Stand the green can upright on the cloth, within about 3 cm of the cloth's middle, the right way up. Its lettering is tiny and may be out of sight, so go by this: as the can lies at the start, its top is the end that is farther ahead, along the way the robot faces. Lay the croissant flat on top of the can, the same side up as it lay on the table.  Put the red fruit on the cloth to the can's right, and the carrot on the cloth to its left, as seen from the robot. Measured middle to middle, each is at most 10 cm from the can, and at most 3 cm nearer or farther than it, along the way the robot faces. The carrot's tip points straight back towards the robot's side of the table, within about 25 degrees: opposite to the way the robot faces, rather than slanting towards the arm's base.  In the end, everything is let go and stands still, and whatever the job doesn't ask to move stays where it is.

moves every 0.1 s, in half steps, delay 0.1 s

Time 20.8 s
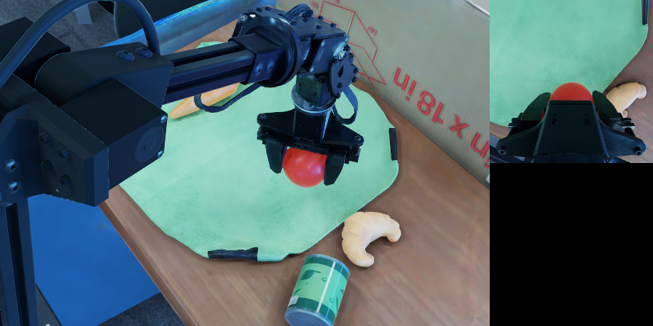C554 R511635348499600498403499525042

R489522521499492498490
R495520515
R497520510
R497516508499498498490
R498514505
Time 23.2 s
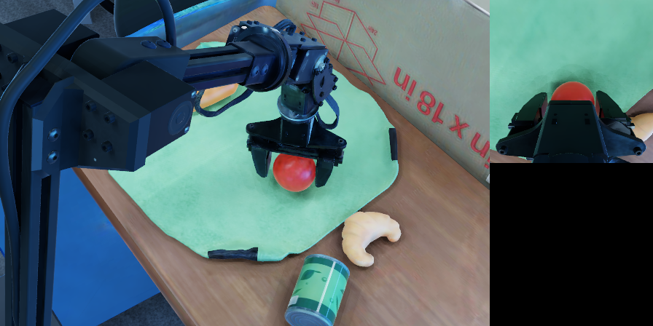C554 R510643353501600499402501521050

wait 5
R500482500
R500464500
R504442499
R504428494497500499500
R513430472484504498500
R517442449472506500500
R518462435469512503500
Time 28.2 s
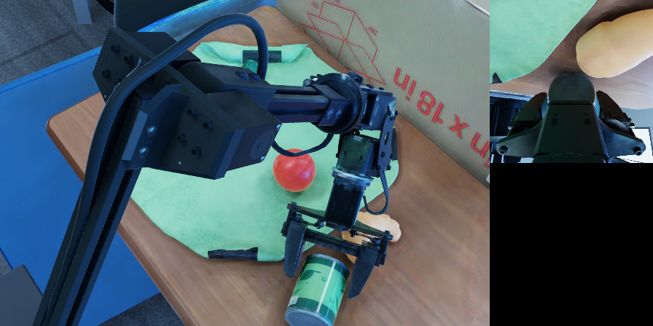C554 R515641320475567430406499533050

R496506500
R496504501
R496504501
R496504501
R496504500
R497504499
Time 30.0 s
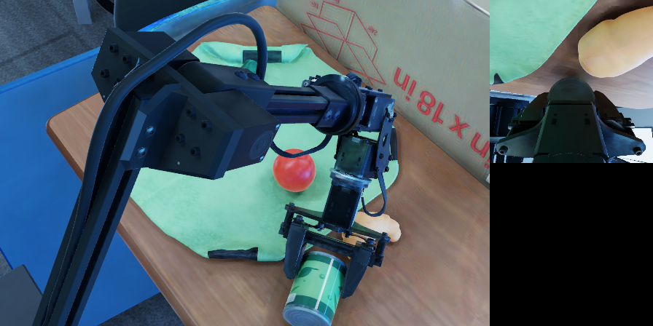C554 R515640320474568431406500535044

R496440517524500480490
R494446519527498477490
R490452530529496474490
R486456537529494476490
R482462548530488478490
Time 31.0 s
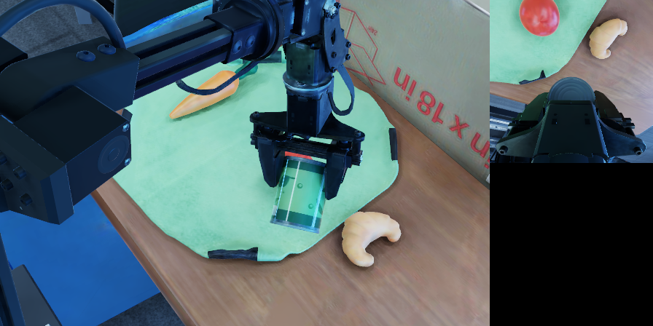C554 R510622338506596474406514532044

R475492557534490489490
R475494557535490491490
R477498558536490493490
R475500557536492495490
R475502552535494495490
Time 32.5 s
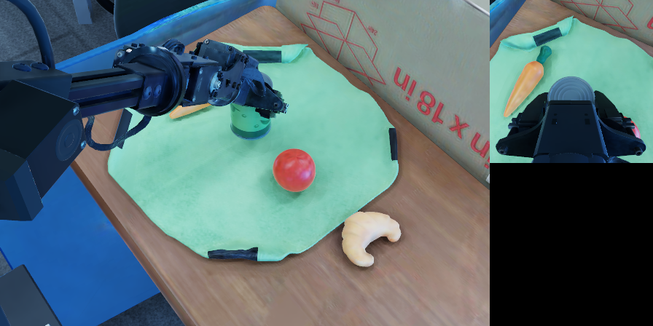C554 R499631368527577558409502541044

R493518503506500500490
R494514502
R494514502
R496516501
R496516501
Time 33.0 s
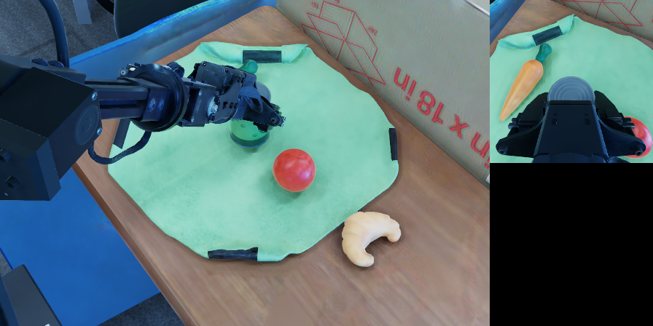C554 R499636368528574561409501541044

R496510501
R496504501
hold
R496500501
R496500501
R497498503
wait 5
R500498500500500500514
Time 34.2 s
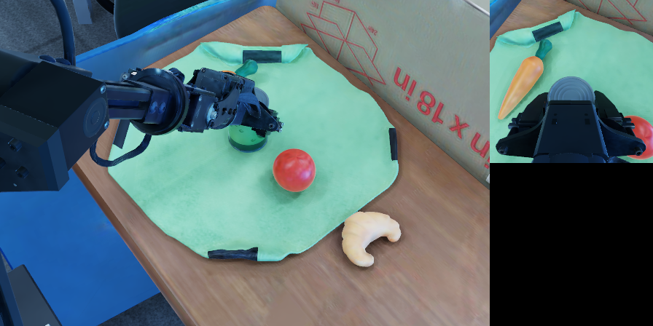C554 R498637368528575561409500541044

R500500500500500500508
R500500500500500500507
hold
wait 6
R502482499
R503464501
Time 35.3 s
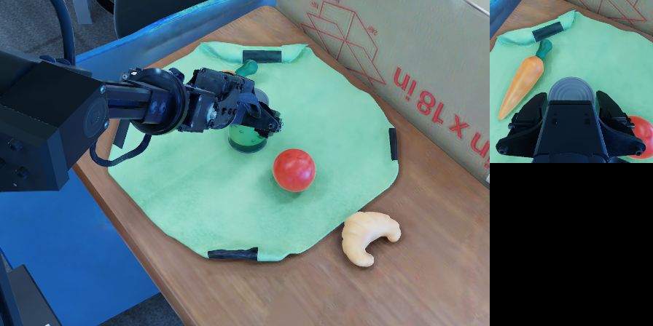C554 R498637368528575560409500541050

R503444501
R503430503
R527430481498510501500
R548438458491518504500
R555460449485520506500
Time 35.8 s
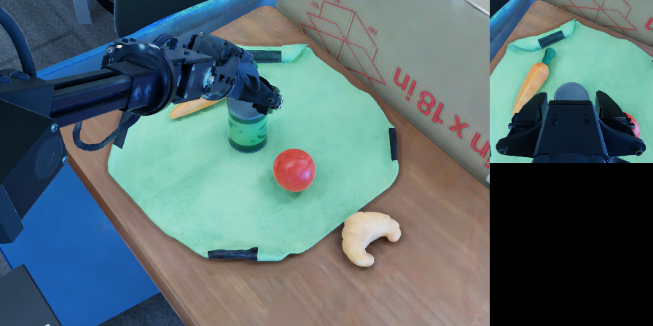C554 R498626366526578556410500543050

R567476445483524506500
R549488460487518505500
R548492458488518507500
R551494448485520510500
R546494459488516507500
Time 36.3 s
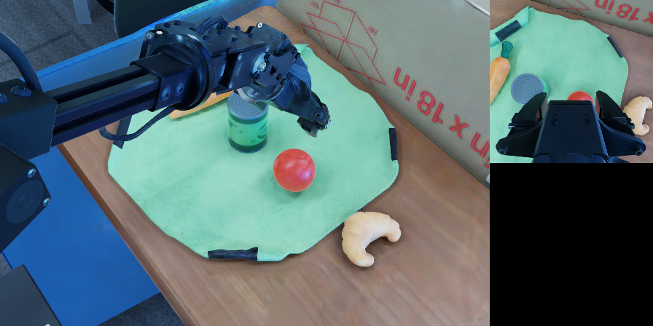C554 R510622355528587540418500557050

R546500459488518509500
R550508451483520513500
R541508461486516509500
R540518463485514512500
R542526458481514518500
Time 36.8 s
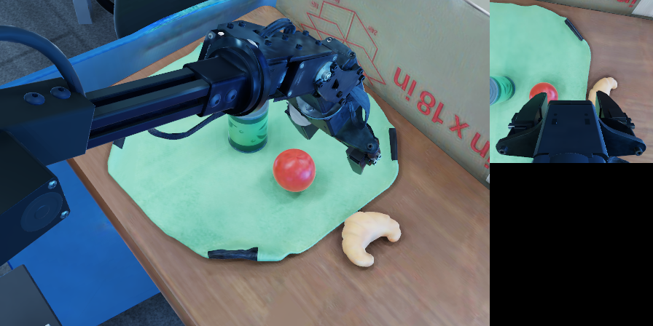C554 R520623345525593526427500568050

R533520468488512513500
R525524476486508514500
R519530478484504519500
R519530482487504516500
R513528484487504516500
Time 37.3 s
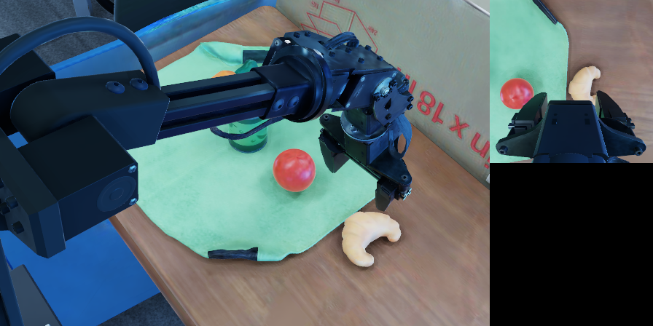C554 R526630339512599510432500573050

R509522490489502515500
R510522492490500512500
R508516493491500510500
R506514493494500507500
R507514495
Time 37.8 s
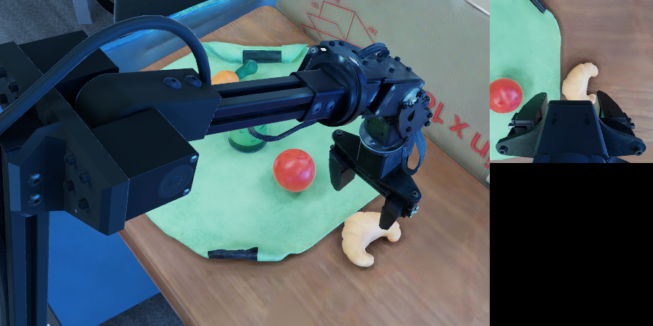C554 R527634338502600503432499573050

R505516496497500503500
R505514496
R507508495
R507504495
R505500496
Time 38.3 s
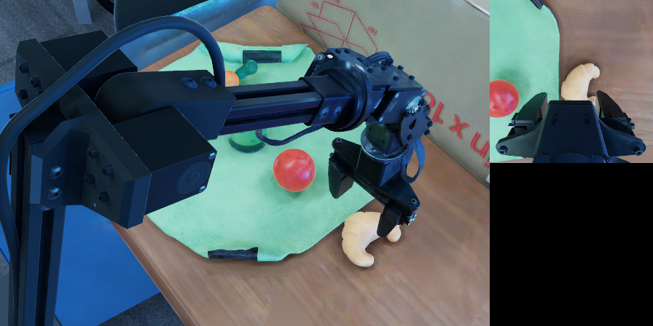C554 R526637338500600501432499573050

R505500496
R505500496
R505500496
R505500496
hold
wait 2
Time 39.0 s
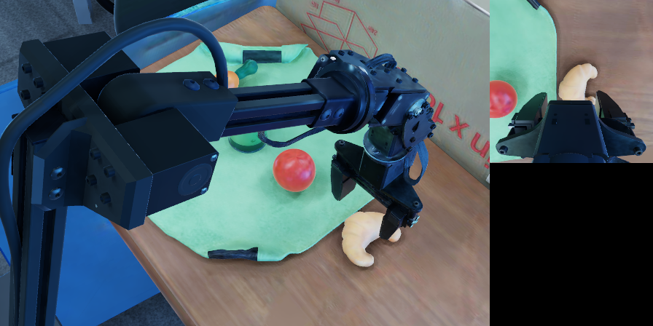C554 R527637337500600501432499574050

hold
R499514496498500501500
R497526493496498501500
R497524493
R500520494
R498520494
R498520494
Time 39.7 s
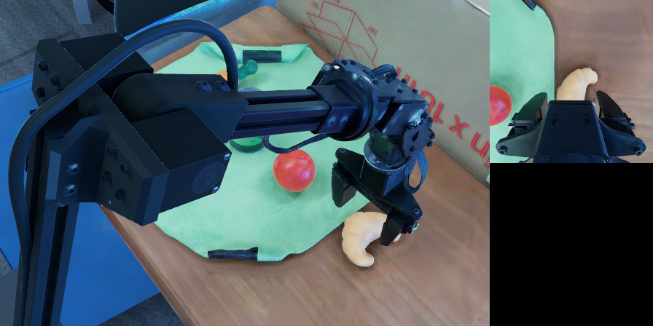C554 R528641337500600501432499573050

R497518493496498500500
R498518494
R497518497
R497518497
R495512498
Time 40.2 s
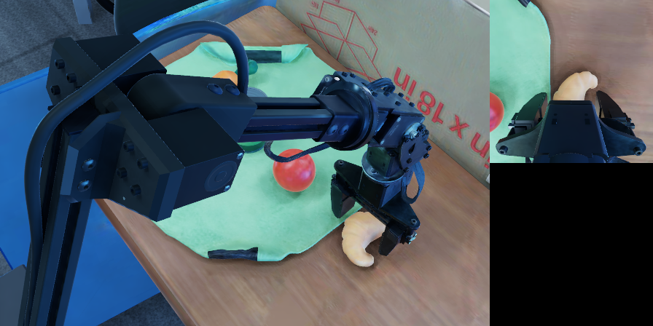C554 R528644337500600499431501573050

R495508498
R497504497
R497504499
R497504499
R497502499
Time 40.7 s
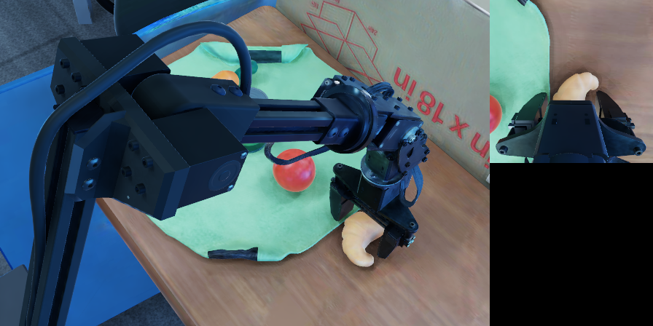C554 R528645337500600499431501573050

hold
hold
hold
hold
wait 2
R500500500500500500460
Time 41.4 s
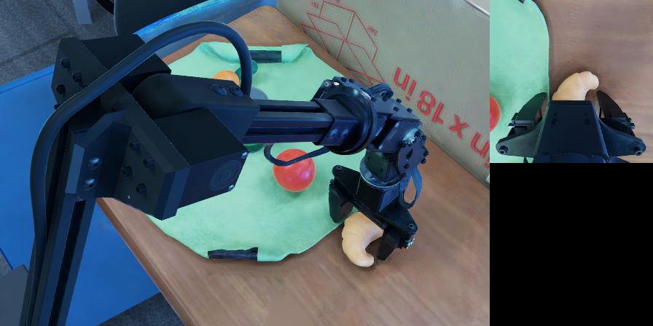C554 R527646336500600499431501572050

R500500500500500500460
R500500500500500500463
R500500500500500500465
R500500500500500500465
R500500500500500500465
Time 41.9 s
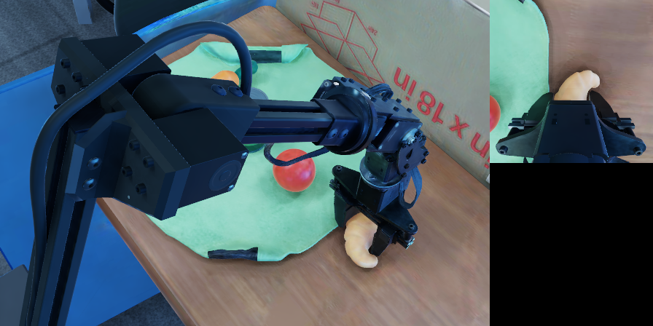C554 R527646336500600499431501572036

R498482501
R498464501
R498442505
R497426508502498499490
R486414525504492499490
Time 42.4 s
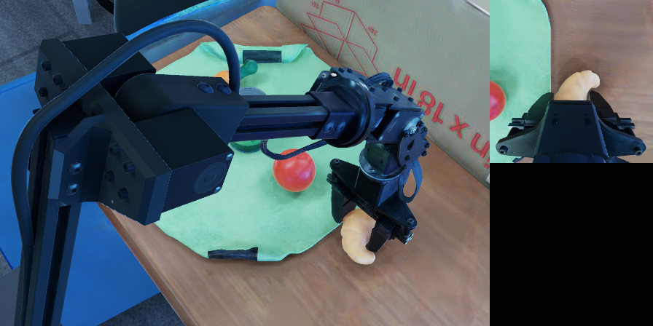C554 R526640335498600497431501572036

R474406538506486498490
R462426551506480498490
R454450558503476497490
R449464556502476499490
R446474559502474499490
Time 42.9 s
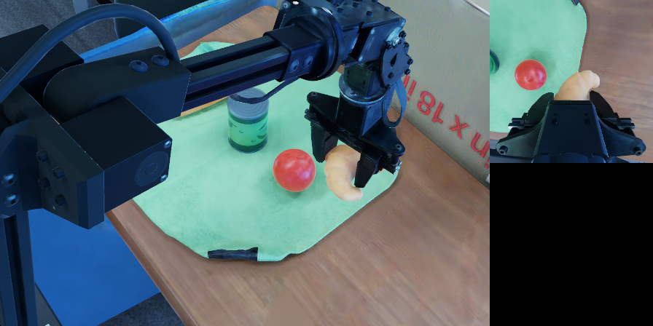C554 R518624345499600498421500562036

R446484561504474499490
R444490560503474501490
R444496560503474501490
R443500558501476502490
R455502545501482502490
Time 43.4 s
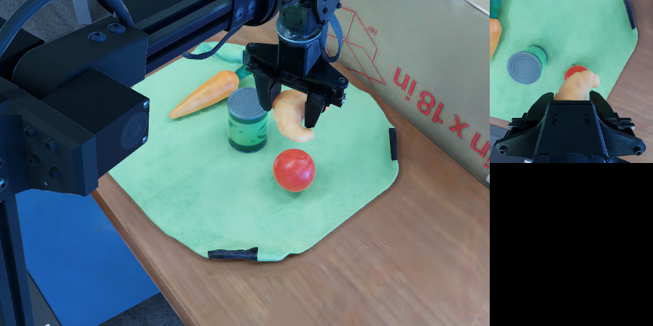C554 R507622357500600500411501546036

R461506538501484502490
R465510537501486502490
R469512531501488502490
R475514524501492502490
R483516517501494502490
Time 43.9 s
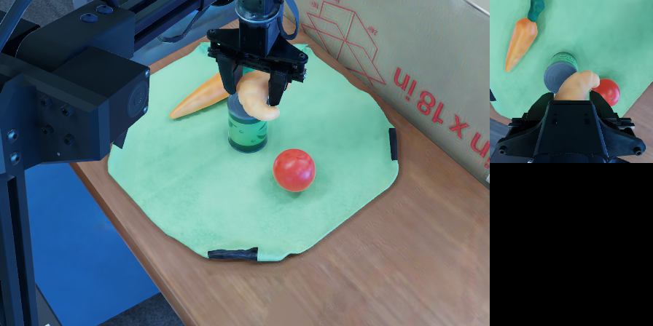C554 R500624364500600498406500535036

R487514516
R489510515
R491512510
R494514507
R495514504
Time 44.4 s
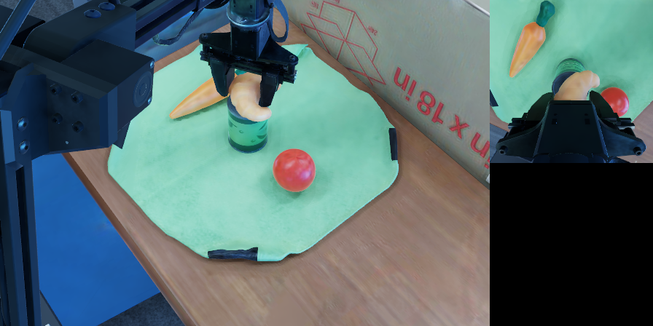C554 R498628367500600499405500532036

R495514504
R494510502
R494506502
R495502504
R494500502
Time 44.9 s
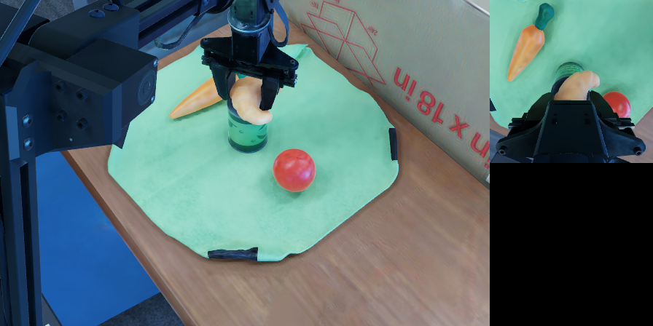C554 R498630367500600499405500532036

R494500502
R497500503
hold
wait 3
R500498500500498500516
R500500500500498500516
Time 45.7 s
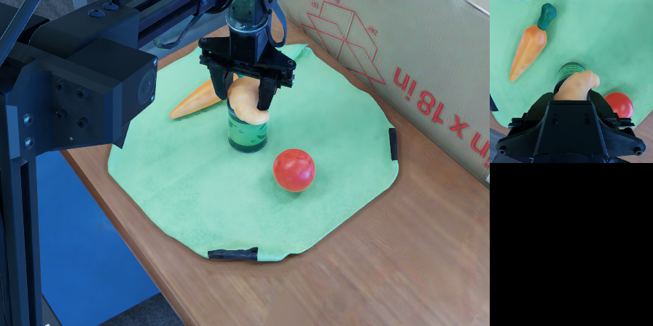C554 R498630368499600499405500533037

R500500500500500500514
hold
hold
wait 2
R500480500
R500460500
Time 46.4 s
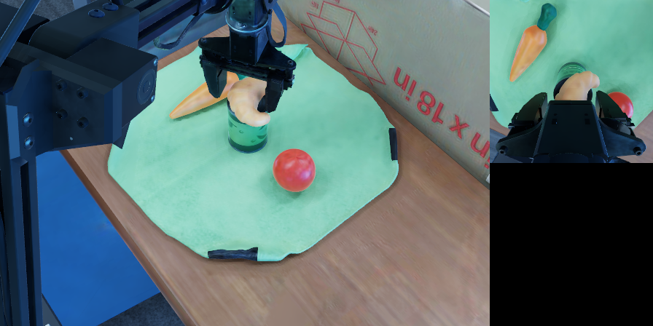C554 R498630367499600499405499533050

R500444500
R501432504
R501434502506500498500
R501440502
R500448500
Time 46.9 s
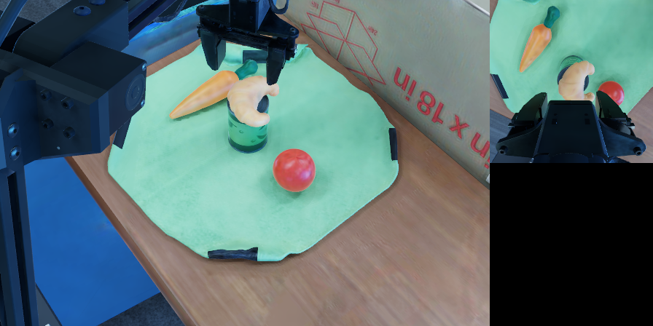C554 R497618368499600499405499533050

R500454500
R500472500
R502486499
R501492497
R501492497
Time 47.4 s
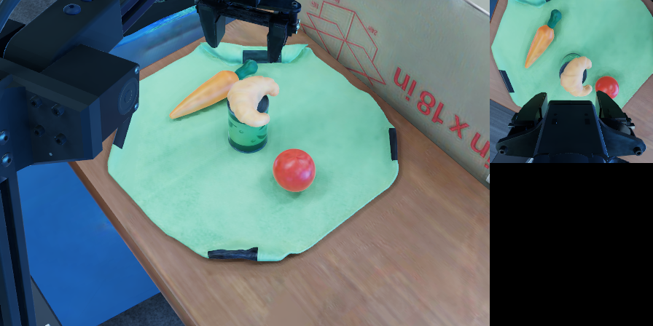C554 R497612368499600500405499533050

R499492498
R500494500
R502494499
hold
hold
hold
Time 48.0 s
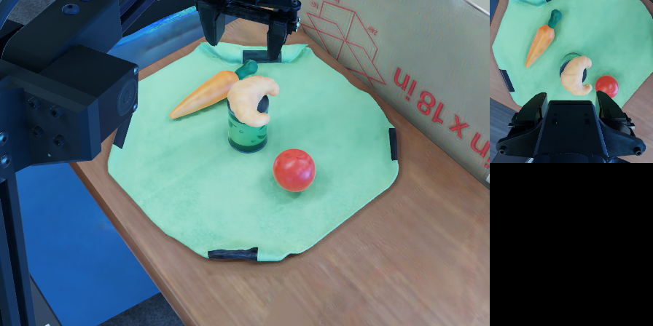C554 R497612368499600500405499533050

hold
hold
hold
hold
hold
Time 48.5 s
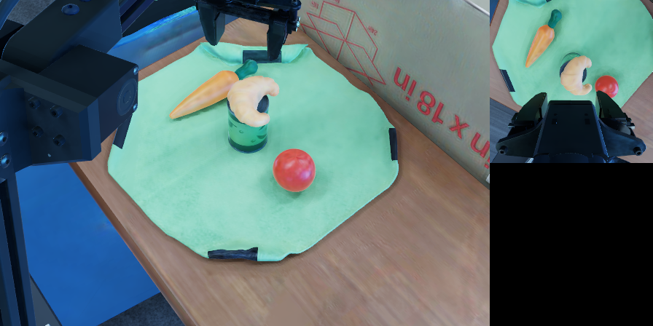C554 R497611368499600500405499533050

hold
hold
hold
hold
hold
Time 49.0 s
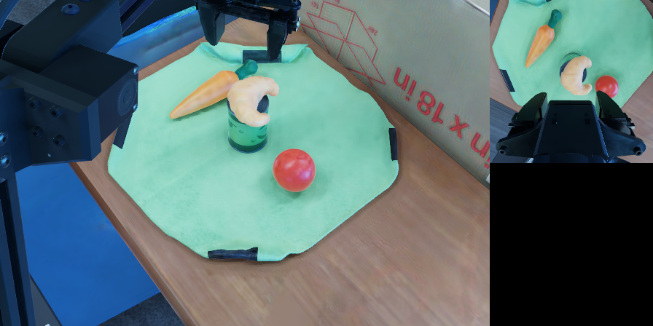C554 R497611368499600500405499533050

done
